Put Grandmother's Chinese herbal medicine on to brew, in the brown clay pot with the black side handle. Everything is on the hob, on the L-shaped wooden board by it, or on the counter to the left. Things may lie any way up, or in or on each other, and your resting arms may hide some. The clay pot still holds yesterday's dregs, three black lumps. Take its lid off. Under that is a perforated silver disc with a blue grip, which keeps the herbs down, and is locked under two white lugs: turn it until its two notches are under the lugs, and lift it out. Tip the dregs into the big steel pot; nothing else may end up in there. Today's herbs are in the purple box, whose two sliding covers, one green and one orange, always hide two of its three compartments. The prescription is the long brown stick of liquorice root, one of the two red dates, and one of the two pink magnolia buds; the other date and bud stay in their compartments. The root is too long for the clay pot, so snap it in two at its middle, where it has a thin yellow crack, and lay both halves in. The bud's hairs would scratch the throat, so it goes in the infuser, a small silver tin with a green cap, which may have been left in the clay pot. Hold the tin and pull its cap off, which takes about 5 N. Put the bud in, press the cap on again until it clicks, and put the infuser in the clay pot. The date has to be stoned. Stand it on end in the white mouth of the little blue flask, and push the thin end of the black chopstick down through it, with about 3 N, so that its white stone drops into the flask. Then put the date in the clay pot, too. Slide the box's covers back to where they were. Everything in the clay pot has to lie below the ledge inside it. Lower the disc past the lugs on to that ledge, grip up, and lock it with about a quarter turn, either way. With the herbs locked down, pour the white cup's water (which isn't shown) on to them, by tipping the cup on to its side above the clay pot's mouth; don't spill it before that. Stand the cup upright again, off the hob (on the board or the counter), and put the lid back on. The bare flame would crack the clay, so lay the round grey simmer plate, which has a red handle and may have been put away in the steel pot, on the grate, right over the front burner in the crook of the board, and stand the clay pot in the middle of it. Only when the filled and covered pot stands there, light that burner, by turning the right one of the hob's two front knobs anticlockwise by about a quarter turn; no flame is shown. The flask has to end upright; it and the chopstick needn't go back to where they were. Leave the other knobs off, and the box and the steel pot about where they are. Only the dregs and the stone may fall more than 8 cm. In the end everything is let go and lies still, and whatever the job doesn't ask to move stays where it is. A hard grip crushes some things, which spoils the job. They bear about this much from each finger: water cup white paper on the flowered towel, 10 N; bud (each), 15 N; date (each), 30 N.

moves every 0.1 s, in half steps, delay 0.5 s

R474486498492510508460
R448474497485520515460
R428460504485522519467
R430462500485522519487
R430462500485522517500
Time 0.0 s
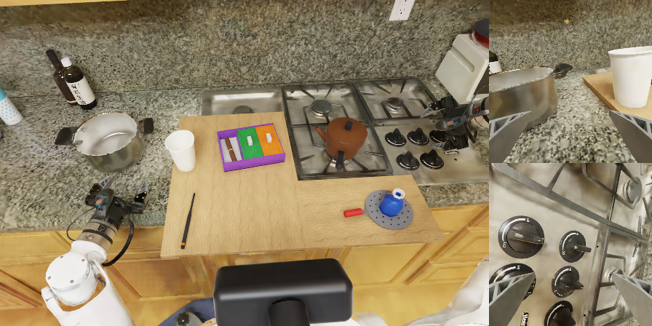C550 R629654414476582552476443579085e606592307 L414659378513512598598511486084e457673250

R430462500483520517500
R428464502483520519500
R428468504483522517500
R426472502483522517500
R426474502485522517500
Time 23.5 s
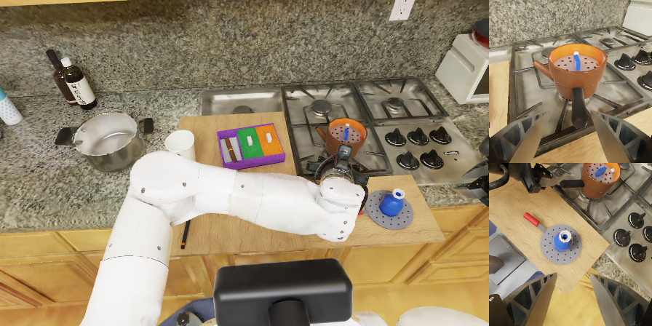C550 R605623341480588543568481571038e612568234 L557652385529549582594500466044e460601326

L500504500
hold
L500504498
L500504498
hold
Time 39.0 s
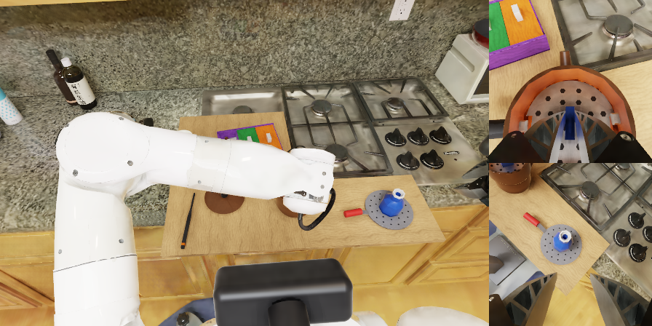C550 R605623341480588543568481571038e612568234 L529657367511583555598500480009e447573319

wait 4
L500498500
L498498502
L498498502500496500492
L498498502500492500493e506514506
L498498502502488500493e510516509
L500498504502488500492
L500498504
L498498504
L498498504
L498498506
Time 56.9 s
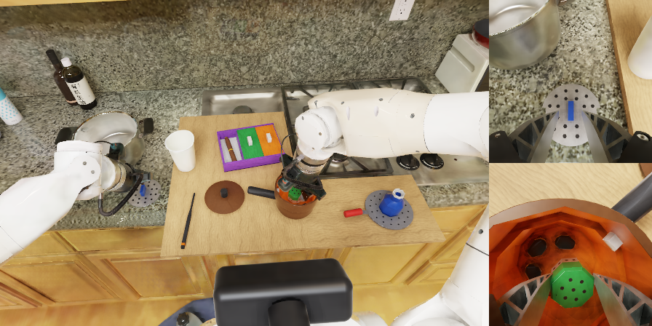C550 R528666368491599512437485576044e580555307 L417662377497583555600500505026e386595266

R461438486502488502500
R445454479502484500500
R444466473500484500500
R440478472500482500500
R436488470500482500500
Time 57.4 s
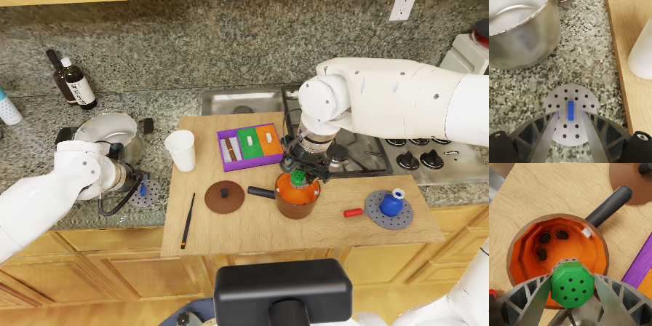C550 R527646367490599511436485576044e580549300 L417662377497583555600500505026e386595266

R432494466500480498500
R459498478500488498500
R459502478500488500500e487502509
R444502471500484500500e481502511
R432502464500480500500
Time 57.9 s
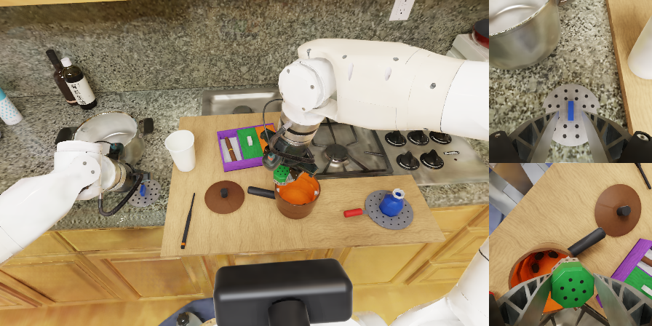C550 R514638361488599511427484566044e576546298 L417662377497583555600500505026e386595266

R459502478500488500500
R457504477500488500500
R442504470500484500500
R428504464500480500500
R440526468500480500500
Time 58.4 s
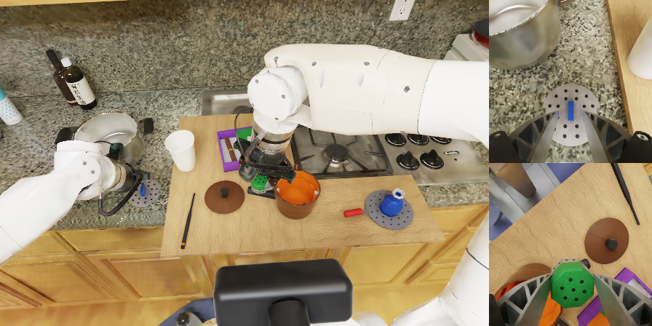C550 R501637355487599510418484556044e570545300 L417662377497583555600500505026e386595266

R450546473498480500500
R461552476498482498500
R463556478500482500500
R465562478500480500500
R471566478498480498500
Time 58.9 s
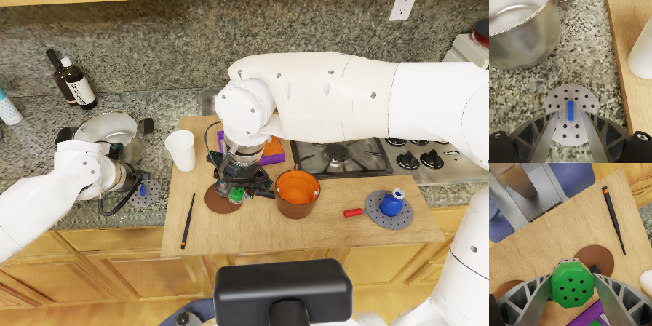C550 R488638348486599509412483544044e563545302 L417662377497583555600500505026e386595266

R483544485498488498500
R487538489498492500500
R484540493500492500500
R489542489500492498500
R491534489500494500500
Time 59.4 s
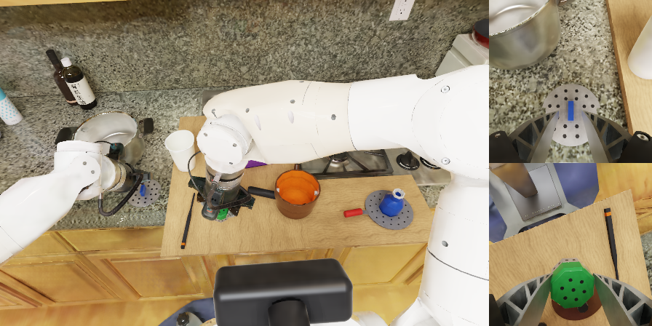C550 R478652344484599506406483528044e555548307 L417662377497583555600500505026e386595266

R492526492
R496516496498498500500
R496514496
R498514500
R498514500
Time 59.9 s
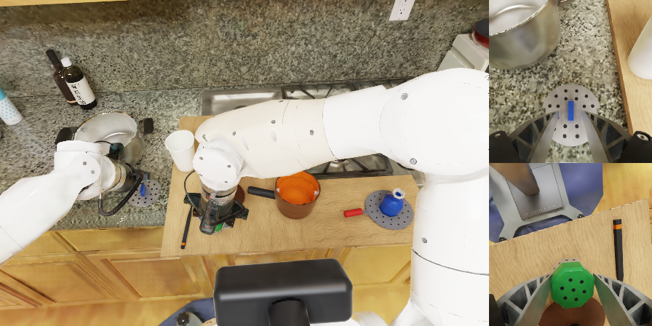C550 R475662342484599505404483521044e550552310 L417662377497583555600500505026e386595266

R498514498
R496514498
R498514498
R498510498
R498504498
